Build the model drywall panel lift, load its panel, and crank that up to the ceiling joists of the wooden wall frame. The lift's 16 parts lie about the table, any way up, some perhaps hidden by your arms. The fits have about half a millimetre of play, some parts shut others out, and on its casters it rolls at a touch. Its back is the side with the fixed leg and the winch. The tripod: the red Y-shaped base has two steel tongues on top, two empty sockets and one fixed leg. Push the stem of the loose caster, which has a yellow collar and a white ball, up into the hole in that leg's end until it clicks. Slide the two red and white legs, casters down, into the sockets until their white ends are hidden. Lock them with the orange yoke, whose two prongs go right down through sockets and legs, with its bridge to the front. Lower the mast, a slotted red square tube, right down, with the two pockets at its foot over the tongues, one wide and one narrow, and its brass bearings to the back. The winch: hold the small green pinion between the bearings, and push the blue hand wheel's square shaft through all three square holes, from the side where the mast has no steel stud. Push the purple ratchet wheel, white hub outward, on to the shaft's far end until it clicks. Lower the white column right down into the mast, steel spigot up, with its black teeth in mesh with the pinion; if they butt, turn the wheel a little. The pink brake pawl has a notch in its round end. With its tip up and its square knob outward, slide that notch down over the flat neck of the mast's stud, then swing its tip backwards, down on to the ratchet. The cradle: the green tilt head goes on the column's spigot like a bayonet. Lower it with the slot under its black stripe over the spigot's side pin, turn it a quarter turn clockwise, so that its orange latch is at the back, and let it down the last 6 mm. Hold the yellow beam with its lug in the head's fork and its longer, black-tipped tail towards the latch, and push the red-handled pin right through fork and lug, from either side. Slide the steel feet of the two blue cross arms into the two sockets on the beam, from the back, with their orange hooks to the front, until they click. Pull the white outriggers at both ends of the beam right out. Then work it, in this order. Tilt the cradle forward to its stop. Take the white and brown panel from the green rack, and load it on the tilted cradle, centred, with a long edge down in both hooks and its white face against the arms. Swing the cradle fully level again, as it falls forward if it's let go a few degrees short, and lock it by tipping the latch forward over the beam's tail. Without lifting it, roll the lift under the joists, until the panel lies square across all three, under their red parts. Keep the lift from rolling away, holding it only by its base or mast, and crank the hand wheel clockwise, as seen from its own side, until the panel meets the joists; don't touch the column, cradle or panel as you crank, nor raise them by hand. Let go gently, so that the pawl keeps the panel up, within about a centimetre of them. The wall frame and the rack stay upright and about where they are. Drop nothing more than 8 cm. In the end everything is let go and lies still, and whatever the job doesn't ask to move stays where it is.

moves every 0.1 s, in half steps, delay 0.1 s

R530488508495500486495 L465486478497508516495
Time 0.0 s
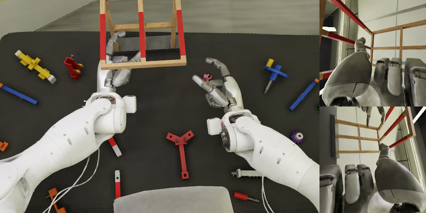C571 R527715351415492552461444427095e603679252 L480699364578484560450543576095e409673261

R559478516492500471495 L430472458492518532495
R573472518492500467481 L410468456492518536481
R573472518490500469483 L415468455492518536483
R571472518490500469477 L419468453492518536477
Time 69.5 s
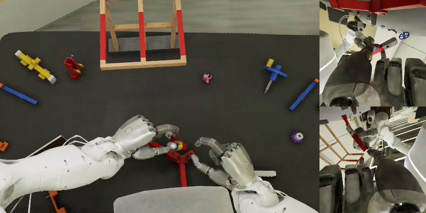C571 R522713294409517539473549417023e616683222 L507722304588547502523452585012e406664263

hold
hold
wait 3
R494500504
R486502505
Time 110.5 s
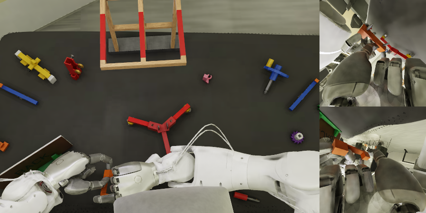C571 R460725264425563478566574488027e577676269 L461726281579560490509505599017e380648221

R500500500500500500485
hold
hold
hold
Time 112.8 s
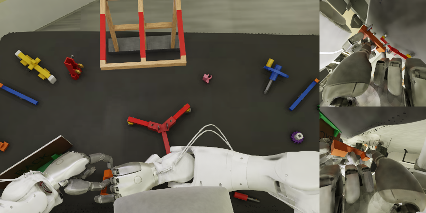C571 R460726264425563478566574488013e577676269 L461726281579560490509505599029e380647220

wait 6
L486490501
L474482502
L468478504
L466474506
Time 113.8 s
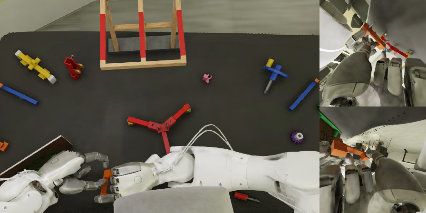C571 R460726264425563478566574488013e577676269 L457723281580560490509505599029e380647217

L480486503
L496498500
hold
hold
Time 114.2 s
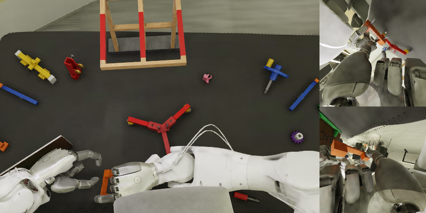C571 R460726264425563478566574488013e577676269 L454720282580560490509505599029e379646213

R535484520494518496490
R572470542489538491490
R579468559485542485490
R570466562483540481490
R554466569481538477490
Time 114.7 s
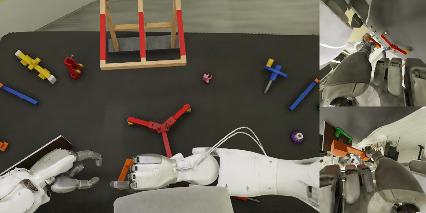C571 R473719273427568491566566464013e592670265 L454721282580560490509505599029e379646213

R539468579479536475490
R527472586480532473490
R520478591480528471490
R518490593479528475490
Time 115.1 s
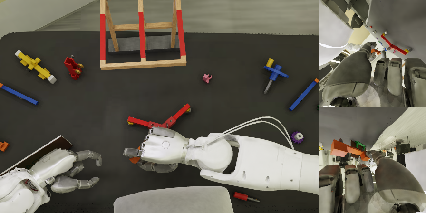C571 R481713291441581497564545438013e599661264 L454721282580560490509505599029e379646213

R518502593481528477490
R523520582483530479490
R526534574485534481490
R525548556483538479490
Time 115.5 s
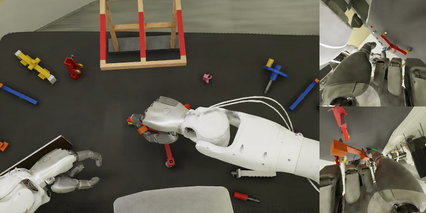C571 R486715311455589497553524419013e595657267 L454721282580560490509505599029e379646213

R522554539481540479490
R515558525481540479490
R509560515481538477490
R502534504489520487490
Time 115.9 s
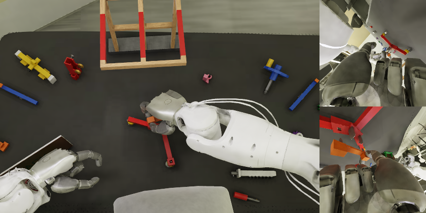C571 R490727319469595496528505404013e590659270 L454721282580560490509505599029e379646213

R498508500
hold
hold
hold
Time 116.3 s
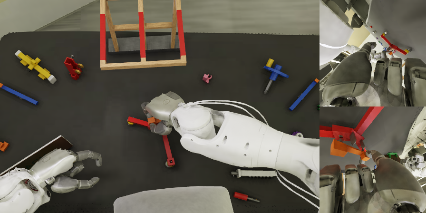C571 R490730320472596495523501403013e588661270 L454721282580560490509505599029e379646213

R498502498
R498506500498502500490
R500508500
R500506500
R498506500
R498506500
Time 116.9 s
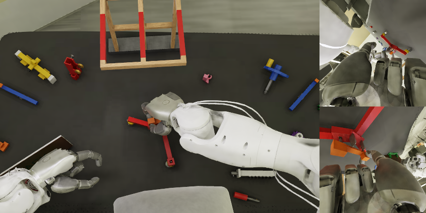C571 R490731320472596494522500402013e587661271 L454721282580560490509505599029e379646213

R500506500
R500508500
R500506500
R500504498
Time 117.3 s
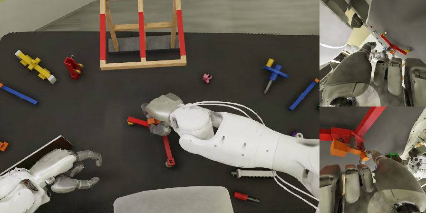C571 R490733320472596494522500402013e587662271 L454721282580560490509505599029e379646213

R500506500
R500506500
hold
Re498492504
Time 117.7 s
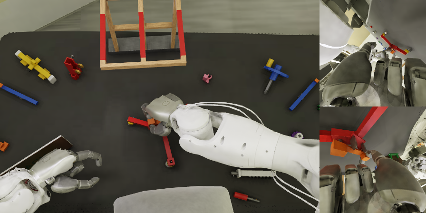C571 R490734320472596494522500402013e586662271 L454721282580560490509505599029e379646213

Re498492504
hold
hold
hold
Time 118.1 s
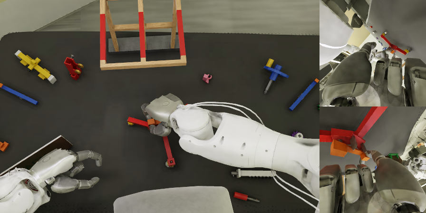C571 R490734319472596494522500402013e586662271 L454721282580560490509505599029e379646213

R500504500
R500506500
R500506500
R500506500
R500506500
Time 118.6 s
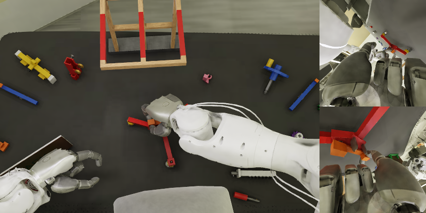C571 R490735319472596494522500402013e586662271 L454721282579560490509505599029e379646213

R500508500
R500508500
R500506500
R500506500
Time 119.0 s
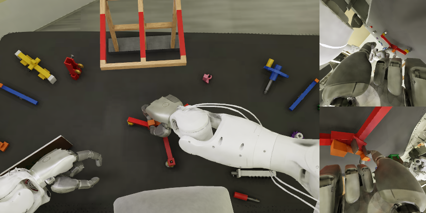C571 R490736320472596494522500402013e586663271 L454721282579560490509505599029e379646213

R500506500
hold
R500500500
hold
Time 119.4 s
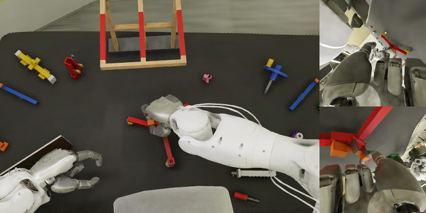C571 R490736320472596494522501402013e585663271 L454721282579560490509505599029e379646213

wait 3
R500502500500500500518
R500500500500500500518
R500500500500500500512
hold
hold
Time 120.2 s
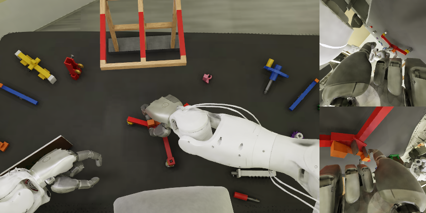C571 R490737320472596494522500402025e585663271 L454721282580560490509505599029e379646213

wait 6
R508478500 L502498506500500502500
R514456503 L503498512502502506500
R516458505 L512492537505504514500
R514466503500498502500 L521488557507504522500
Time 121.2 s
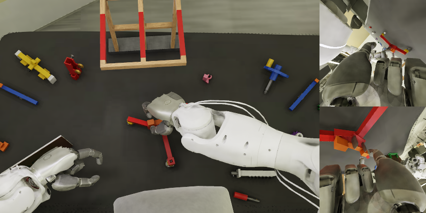C571 R491731320472596494522500403025e588660271 L455720284577563490510504599029e380646215

R512478503 L523480576510504533500
R510488503498496502500 L523476590514506541500
R508492498498496504500 L503470584513508545500
R510490499500498504500 L484468573511508549500
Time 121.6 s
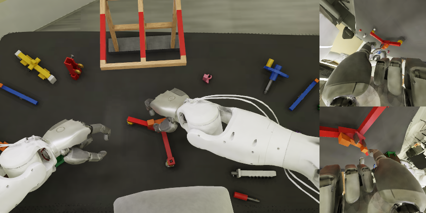C571 R494726320470595493525500403025e591658270 L459716301557582493513500599029e381646224

R510490499 L453468555511508551500
R510492499500498502500 L430470538511508551500
R510494495498498504500 L416480531513510547500
R510494495 L412488529515512545500
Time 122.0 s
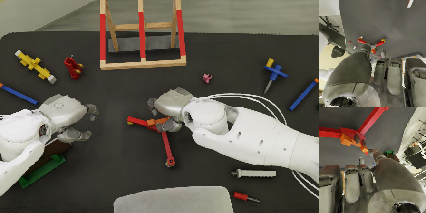C571 R496725320468594492526500403025e593657268 L447710312521598498521497598029e381644228

R510496497500498504500 L425502540521514543500
R508498496 L441512552528516542500
R510500495500500504500 L466524568530514540505
R510500495498500506500 L483530579532512538505
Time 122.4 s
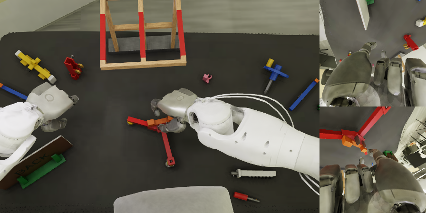C571 R498724319466593491527501404025e596657267 L432711323488598516533489594030e382643230

R510502497 L499534588530508540500
R508502496500500504500 L508538593528504540500
R508502494 L516540591521498543500
R508504494500502502500 L518540591515494545500
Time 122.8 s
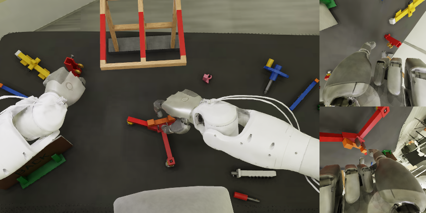C571 R500724318463592490527501404025e598657265 L431719342460584537542480589033e390644247

R508504494 L519534583509490547500
R510504493 L518532573503484548500
R510504493500502500500 L514530563495482548500
R510504495 L511526555491482546500
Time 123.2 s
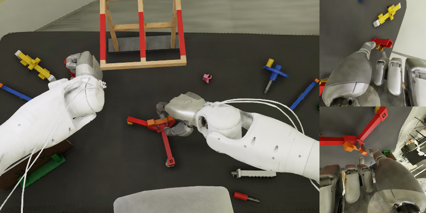C571 R501724316462592491526501403025e600657264 L433726360429561535538491592033e408649268

R506502496 L510514529494490526500e576510541
L510504505e523494511
hold
hold
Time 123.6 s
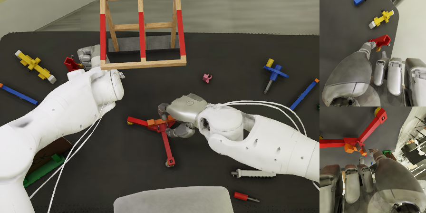C571 R502725316461592491525501403025e601658263 L434729365418550528533500595033e422651276

hold
L492504502
L486508503
L486508503
L488506505
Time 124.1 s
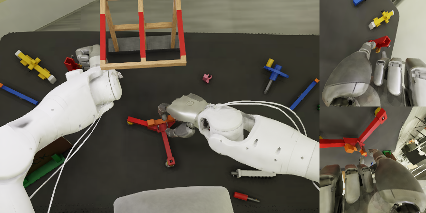C571 R502725316462592491525501403025e601658263 L432729366418550528532500595033e422652276

L488506503
L492506502
L492506504e508494504
L492506504e508492504
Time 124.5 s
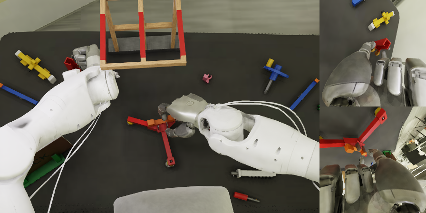C571 R502725316462592491525501403025e601658263 L430731366418550528532500595033e422652276

L494502504
L494504502
L494504502
L494504502
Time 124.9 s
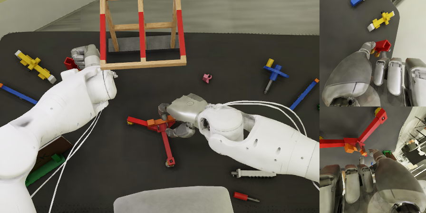C571 R502725316462592491525501403025e601658263 L429731367418550528532500595033e423652276

L494504502
L494504502
L494504502
L494504502
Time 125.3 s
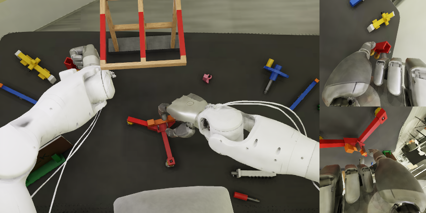C571 R502725316462592491525501403025e601658263 L427732367418550528532500595033e423652276

L494504502
L494504502
L494504502
L496504502
